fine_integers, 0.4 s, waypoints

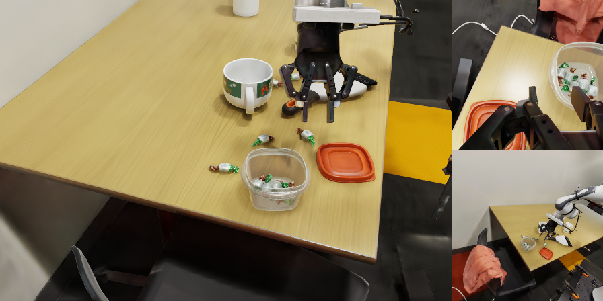R 524 -33 149, -5 61 -79, 100 9 1, 42. Camera 637 607 598, 6 -76 -64, -100 -8 0
52355,-3312,14852,-17490,-19251,-6041,4200

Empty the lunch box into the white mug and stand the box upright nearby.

53715,-3069,14777,-17036,-18715,-6783,4223
